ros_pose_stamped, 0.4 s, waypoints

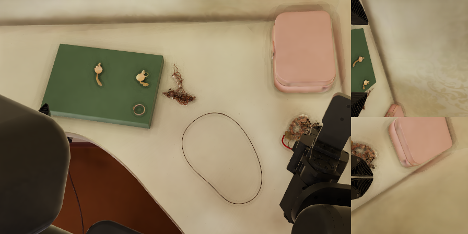R 411 -263 36, 66 -7 -74, -10 -99 0, 1. L 257 225 190, 94 -15 -30, -15 -99 2, 105. Camera 68 -185 870, 31 22 -93, 38 -92 -9
right_pose: {position: {x: 0.4106, y: -0.2627, z: 0.0363}, orientation: {x: 0.933, y: -0.048, z: 0.357, w: 0.017}}
right_gripper: {position: 0.0010}
left_pose: {position: {x: 0.2567, y: 0.2251, z: 0.1901}, orientation: {x: 0.803, y: -0.054, z: 0.591, w: 0.052}}
left_gripper: {position: 0.1052}

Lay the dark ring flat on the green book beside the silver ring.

right_pose: {position: {x: 0.4133, y: -0.2595, z: 0.0259}, orientation: {x: 0.933, y: -0.047, z: 0.357, w: 0.017}}
right_gripper: {position: 0.0090}
